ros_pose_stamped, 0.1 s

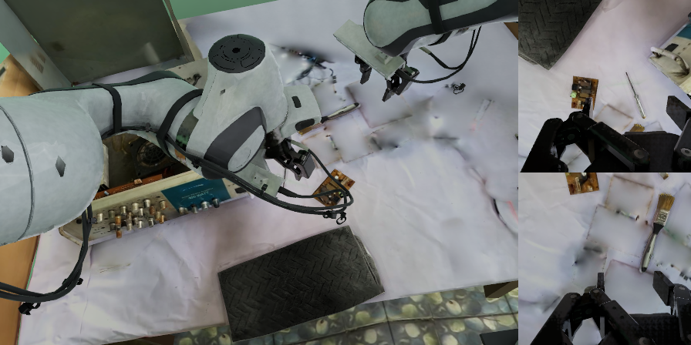R 567 -207 167, 2 14 -99, 85 52 9, 61. L 406 27 179, 11 -4 -99, 62 79 4, 88. Camera 10 8 834, 51 8 -85, -12 -98 -16
right_pose: {position: {x: 0.5670, y: -0.2065, z: 0.1667}, orientation: {x: -0.483, y: -0.872, z: -0.068, w: 0.027}}
right_gripper: {position: 0.0609}
left_pose: {position: {x: 0.4061, y: 0.0270, z: 0.1794}, orientation: {x: 0.327, y: 0.943, z: -0.003, w: 0.061}}
left_gripper: {position: 0.0875}

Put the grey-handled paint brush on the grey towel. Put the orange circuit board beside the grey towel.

right_pose: {position: {x: 0.5834, y: -0.1941, z: 0.1491}, orientation: {x: -0.504, y: -0.860, z: -0.069, w: 0.047}}
right_gripper: {position: 0.0616}
left_pose: {position: {x: 0.4130, y: 0.0015, z: 0.1629}, orientation: {x: 0.341, y: 0.939, z: -0.002, w: 0.048}}
